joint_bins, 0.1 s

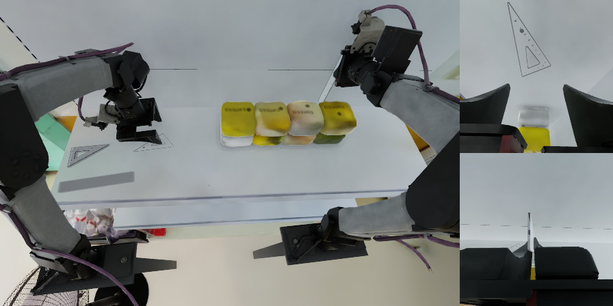R joints -15 85 60 -1 -10 -10, 438 -403 190, 90 -6 -43, -3 -100 9, 2. L joints -19 114 88 -64 1 -112, 355 152 58, -1 -2 -100, 100 6 -1, 82. Camera -32 -10 618, 46 -9 -88, -10 -99 5

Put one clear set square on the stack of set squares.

128 128 128 128 127 128 0 128 128 128 128 128 128 245
